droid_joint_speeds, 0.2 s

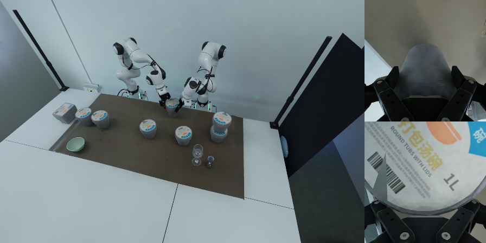R joints 29 0 29 -128 8 145 -24, 287 110 132, 5 29 -96, 98 -21 -1, 88. L joints -25 -33 2 -156 -27 122 -78, 314 223 139, -10 -39 -92, 96 -28 1, 88. Camera 1379 522 1171, -66 -16 -74, -24 97 0

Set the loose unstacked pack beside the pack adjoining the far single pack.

[-0.11, -0.22, -0.13, -0.15, 0.20, -0.13, -0.35, 0.00, -0.08, 0.34, -0.24, 0.35, 0.05, 0.09, -0.29, 0.00]
